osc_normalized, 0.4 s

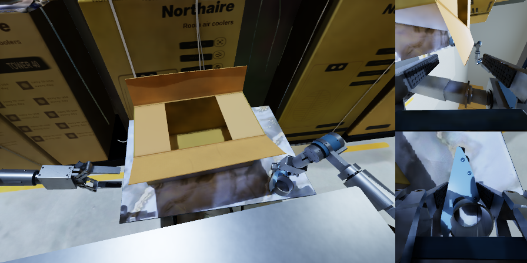R 384 -497 27, 25 -15 -96, -51 -86 0, 57. L 356 179 318, -8 -96 -26, -2 -26 97, 92. Base. Head -12 52. Camera 51 -12 893, 61 -12 -78, -20 -98 0

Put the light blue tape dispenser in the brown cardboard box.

[0.005, -0.016, 0.391, 0.005, 0.009, 0.094, 0.65, 0.000, 0.000, 0.000, 0.000, 0.000, 0.000, -0.98, 0.000, 0.000, 0.000, 0.000, 0.000]
